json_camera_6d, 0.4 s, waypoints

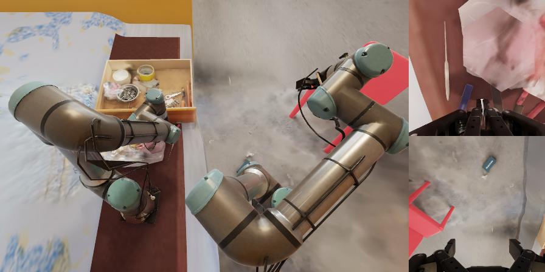R 398 -175 791, 3 -1 100, -100 -4 3, 88. L -219 -15 1173, -2 51 86, -97 -21 10, 5. Camera 1032, 2 -51 -86
{"right": {"position": [0.398, -0.175, 0.791], "rotation": [-0.044, 0.999, 0.008, -0.999, -0.044, 0.032], "gripper": 0.088}, "left": {"position": [-0.219, -0.015, 1.173], "rotation": [-0.233, 0.836, -0.496, -0.972, -0.212, 0.100], "gripper": 0.005}}

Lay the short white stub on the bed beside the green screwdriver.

{"right": {"position": [0.398, -0.175, 0.791], "rotation": [-0.044, 0.999, 0.008, -0.999, -0.044, 0.032], "gripper": 0.088}, "left": {"position": [-0.219, -0.013, 1.176], "rotation": [-0.234, 0.836, -0.497, -0.972, -0.212, 0.100], "gripper": 0.016}}
